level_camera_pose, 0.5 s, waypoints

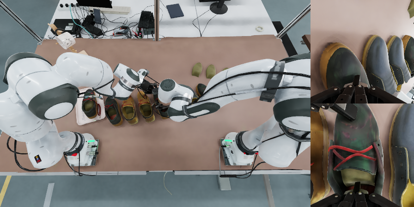R 52 854 285, 0 100 1, 96 0 28, 0. L 6 844 406, 70 70 -10, 71 -68 21, 0. Camera 931, -1 94 35, 100 1 0
R513714321500600501596500528000 L502711352570570490571432521000

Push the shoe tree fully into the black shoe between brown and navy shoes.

R512713328499600505596500528000 L502713352569571490572433521000
